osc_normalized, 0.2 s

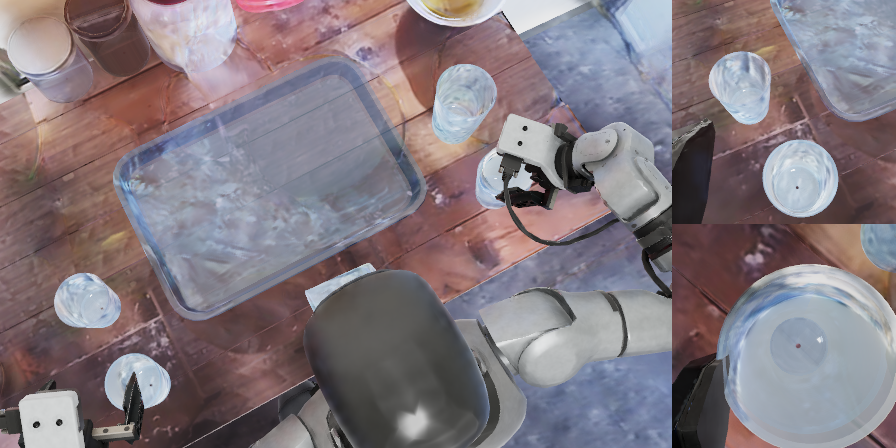R 181 -276 100, 37 33 -87, 66 -75 0, 64. L 163 277 232, 75 -31 -59, -38 -92 0, 80. Camera 23 61 991, 22 -11 -97, -47 -88 -1

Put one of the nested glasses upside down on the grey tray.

[-0.005, -0.008, 0.140, 0.003, 0.008, -0.004, 0.41, 0.024, -0.042, -0.002, -0.089, -0.025, -0.055, -1.00]
